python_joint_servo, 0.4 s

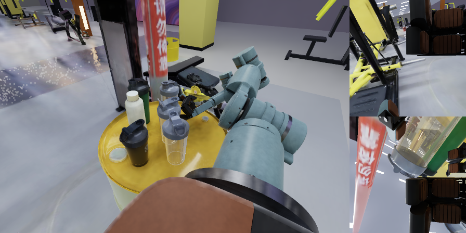R joints -74 0 36 -43 9 -107 -74, 335 -656 118, 80 -23 55, -20 -97 -11, 98, tips -75 -57 119, -103 -169 115, -79 -181 111, -14 -82 62, 5 -92 52. L joints -81 -74 -125 78 -78 -108 -1, 362 367 -179, 83 32 -46, 31 -95 -9, 147, tips -81 47 121, -118 210 87, -92 222 82, -12 82 61, 8 92 53. Torso joints 82. Base. Head -61 38. Camera 25 -52 532, 38 -70 -60, -88 -47 0
right.servo_j([-1.286, 0.006, 0.623, -0.748, 0.158, -1.873, -1.299])
right.gripper.move(0.098)
right.move_thumb(-0.075, -0.057, 0.119)
right.move_index(-0.103, -0.169, 0.115)
right.move_middle(-0.079, -0.181, 0.111)
right.move_ring(-0.014, -0.082, 0.062)
right.move_little(0.005, -0.092, 0.052)
left.servo_j([-1.408, -1.283, -2.179, 1.357, -1.363, -1.881, -0.016])
left.gripper.move(0.147)
left.move_thumb(-0.081, 0.047, 0.121)
left.move_index(-0.118, 0.210, 0.087)
left.move_middle(-0.092, 0.222, 0.082)
left.move_ring(-0.012, 0.082, 0.061)
left.move_little(0.008, 0.092, 0.053)
torso.move(0.082)
base.move(0.000, 0.000, 0.000)
head.move(-1.073, 0.655)

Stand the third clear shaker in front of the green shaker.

right.servo_j([-1.292, -0.031, 0.587, -0.788, 0.197, -1.865, -1.315])
right.gripper.move(0.101)
right.move_thumb(-0.075, -0.057, 0.118)
right.move_index(-0.103, -0.168, 0.115)
right.move_middle(-0.079, -0.181, 0.112)
right.move_ring(-0.014, -0.081, 0.062)
left.move_ring(-0.012, 0.083, 0.061)
